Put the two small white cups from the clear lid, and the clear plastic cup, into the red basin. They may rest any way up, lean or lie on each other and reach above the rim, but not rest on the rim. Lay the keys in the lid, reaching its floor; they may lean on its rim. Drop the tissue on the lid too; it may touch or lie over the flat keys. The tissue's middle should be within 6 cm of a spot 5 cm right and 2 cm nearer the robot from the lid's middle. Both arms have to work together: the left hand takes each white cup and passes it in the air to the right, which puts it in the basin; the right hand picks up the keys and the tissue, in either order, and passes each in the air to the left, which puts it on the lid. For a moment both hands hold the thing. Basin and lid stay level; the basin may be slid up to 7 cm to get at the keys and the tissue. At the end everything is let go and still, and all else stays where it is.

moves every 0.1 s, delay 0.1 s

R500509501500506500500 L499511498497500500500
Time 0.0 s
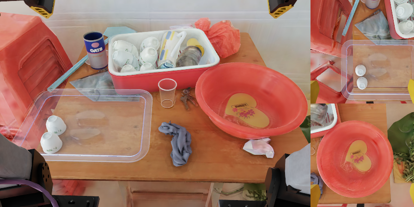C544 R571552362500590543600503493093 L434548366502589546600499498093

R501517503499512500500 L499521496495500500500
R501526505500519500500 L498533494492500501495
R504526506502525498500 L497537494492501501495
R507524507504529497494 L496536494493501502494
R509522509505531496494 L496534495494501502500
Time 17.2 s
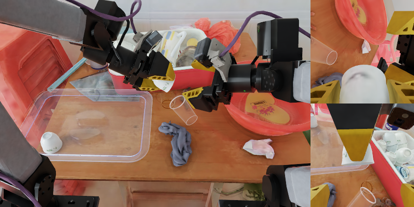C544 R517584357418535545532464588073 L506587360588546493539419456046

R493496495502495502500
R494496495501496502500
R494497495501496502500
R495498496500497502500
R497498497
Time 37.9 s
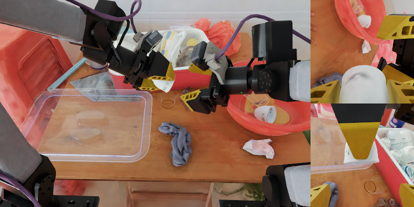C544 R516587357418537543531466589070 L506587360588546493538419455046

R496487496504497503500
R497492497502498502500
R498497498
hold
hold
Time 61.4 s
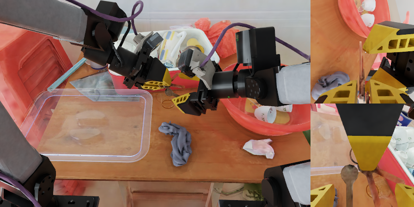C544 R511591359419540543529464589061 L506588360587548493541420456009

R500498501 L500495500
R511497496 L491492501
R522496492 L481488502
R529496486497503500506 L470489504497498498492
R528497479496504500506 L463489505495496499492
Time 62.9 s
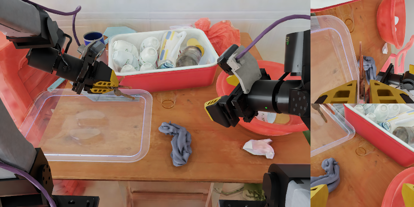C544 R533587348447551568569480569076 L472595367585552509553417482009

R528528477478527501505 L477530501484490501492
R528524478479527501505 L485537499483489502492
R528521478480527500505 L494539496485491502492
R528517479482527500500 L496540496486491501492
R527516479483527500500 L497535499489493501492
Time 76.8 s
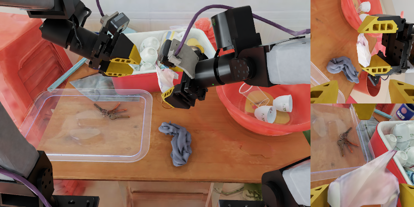C544 R505589361428553544528463589068 L487577361588547493539420454051

L530516496
L535520495
L535518498
L534513501502496499500
L528508504503496498500
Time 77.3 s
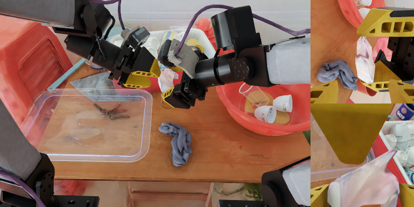C544 R505589361428553545528463589068 L499585359587548488538419456051

L523505505504496498500
L514501506504496498500
L507500504503497499500
L503499502502498499460
L502500500502498499460
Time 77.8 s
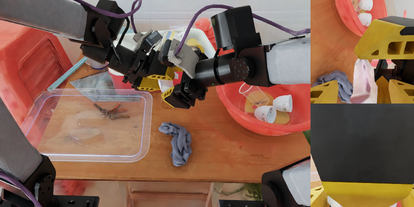C544 R505589361428553545528463589068 L506587360588547491539419456042

L501500499502499499468
L501501499502499499484
L501499499502499500486
L500499499503500500489
L500499498504501500491
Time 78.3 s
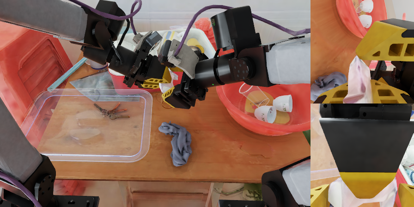C544 R505589361429554545528463589068 L506587360588546492539418459010

L500499498504501500491
L500499499504502500491
L500499499504502500491
L501499499503502500492
R500499499500501501526 L501499499503502500492
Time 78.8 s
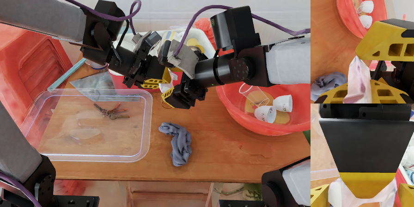C544 R505589361429554545527463589067 L506587360588546493540418459009

R500499499500501501526 L500499499503502500492
R500500499500500501519
L498499501497498500492
L498499501494497500492
L499499501494497500492
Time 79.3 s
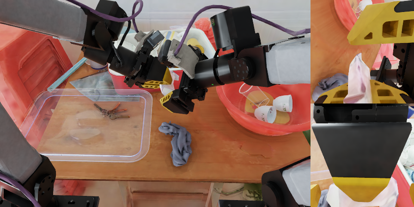C544 R505589361429554545528464589092 L506587359588547493538422451009

R508494495 L488495501494498500492
R515489490 L479492500495498500492
R525486486 L467494499494495501492
R530487482498498499500 L462495496493493502492
R531492482491502497500 L462501491491492503492
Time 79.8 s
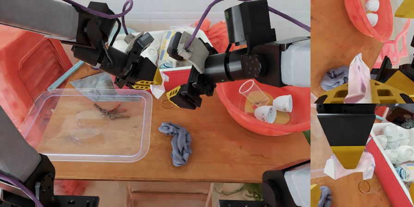C544 R511583360429550549532461586092 L499588360587550496544421457009

R528492483485505496500 L463511486489491505492
R527494485481508495500 L463521482486490507492
R529498486478511495500 L462526480485489508492
R532502487476513494500 L461526482486488509492
R534504488474515494500 L461526483486488509492
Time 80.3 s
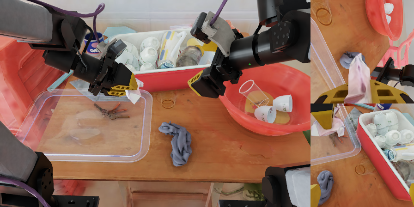C544 R523575359436557551542469586092 L484591358583555504554420473009

R536505490473516494500 L462526484486488509492
R537507489472517494500 L462527483486488509492
R536507488471517494500 L471534484485488509492
R535506487471517494500 L479539485485488510492
R530507486474515495500 L489541489487489508492
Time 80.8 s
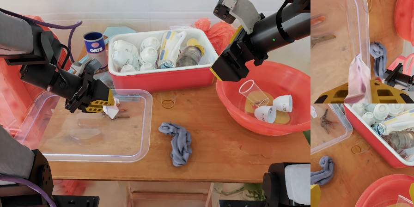C544 R536571360449571549558485580092 L471601354576564509565424495009

R525508485477513496500 L493540497490489507492
R516511484482509497500 L495535503494492505492
R510511486486505498500 L497531505495494503492
R506511488489503498500 L498522504496496502531
R505510491490502499500 L499515502497498501531
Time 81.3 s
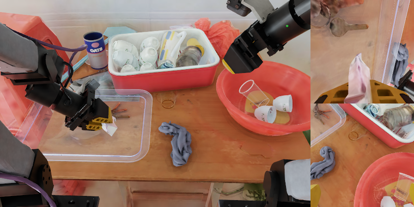C544 R543570359457579543566495575092 L469613351570570510570429507012

R504508493491502499500 L500509500497499500523
R504508493492502499500 L500509498496499500500
R503507494494501499500 L500509496495499500500
R502504495496501499500 L501508496495499500500
R501503497 L491504495496499500506
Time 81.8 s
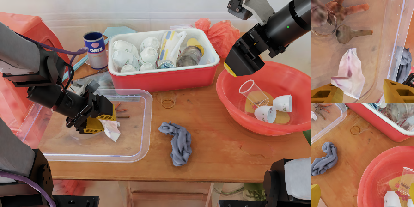C544 R543572357459582539568499574092 L468615353570571511570429508039

L482499495498500500506
L474489495499500501513
L471481493499501502510
L478466494501503507517
L485456493503504511512
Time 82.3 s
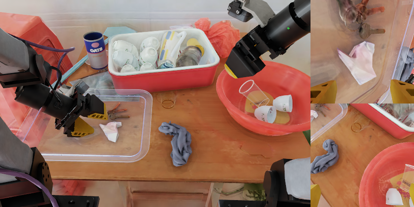C544 R544573356459583538568500573092 L461614352568572513571431512057

L492457492503504511507
L494455491503502513514
L496458489500501513513
L496457489499500513507
L496466491499499510500
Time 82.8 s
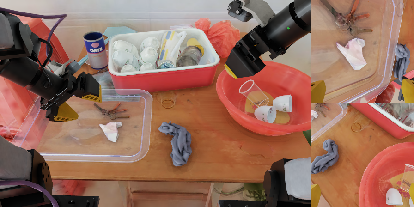C544 R544573356459583538568500573092 L458599353557580518581441504079

L496472491498499509510
L496476490497499508509
L497473492499499508505
L497473494501499507500
L497476494501499507500
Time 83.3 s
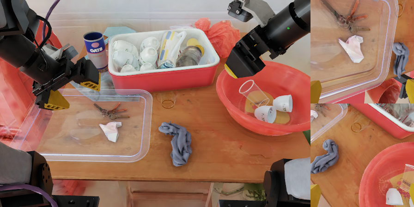C544 R544573356459583538568500573092 L457590352549586518586450504088

L497481494500499505500
L498482494500499505500
L498482494501499504500
L498480495502499504500
L498479496502499504500
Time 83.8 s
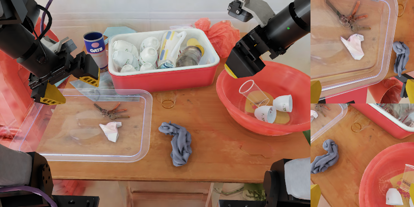C544 R544573356459583538568500573092 L456586352544588518589454505088

L498481496502500504500
L499485496502500503500
L499488495
L499488496
L499488496
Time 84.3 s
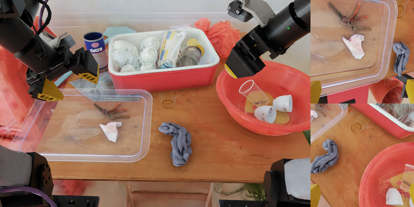C544 R544573356459583538568500573092 L456584352542589518590457505088

L500488496
L500490497
L500494498
L500498499
hold
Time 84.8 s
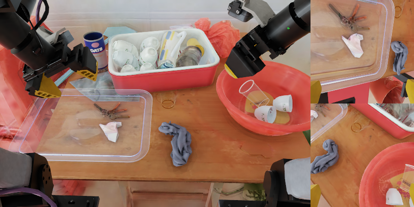C544 R544573356459583538568500573092 L456581351541589520590458504088

hold
hold
hold
hold
hold
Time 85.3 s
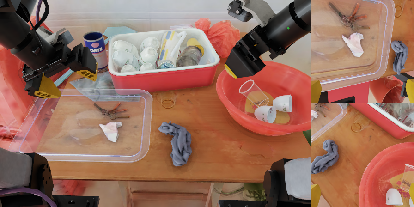C544 R544572356459583538568500573092 L456581350541589520591458505088

hold
hold
hold
hold
hold
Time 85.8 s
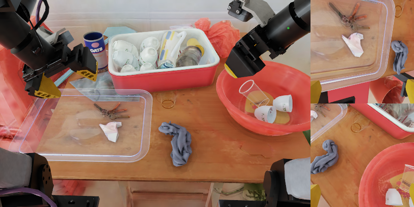C544 R544572357459583538568500573092 L456581350541589520591458504088

hold
hold
hold
hold
hold
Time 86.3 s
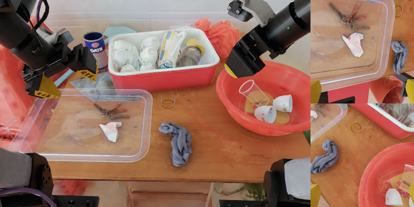C544 R544572357459583538568500573092 L456581350541589520591458504088

done
